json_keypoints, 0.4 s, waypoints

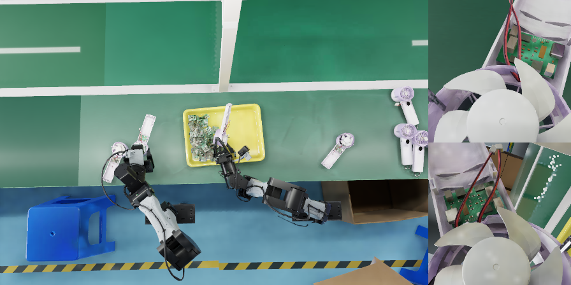R 293 95 121, 96 27 6, 14 -27 -95, 63. L 257 417 96, 80 5 -60, 6 -100 0, 63. Camera 99 128 1475, 14 -1 -99, -2 -100 0
{"right": {"points": [177.5, 61.9, 113.7, 287.0, 106.0, 160.3, 298.4, 83.4, 81.7]}, "left": {"points": [161.6, 411.4, 167.9, 260.0, 375.9, 95.8, 254.8, 458.9, 95.9]}}

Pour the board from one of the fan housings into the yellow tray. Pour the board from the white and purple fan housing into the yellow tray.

{"right": {"points": [177.0, 62.2, 108.8, 295.0, 69.1, 149.5, 293.5, 102.5, 88.2]}, "left": {"points": [161.6, 411.4, 167.9, 259.5, 382.5, 95.8, 255.1, 452.6, 95.8]}}
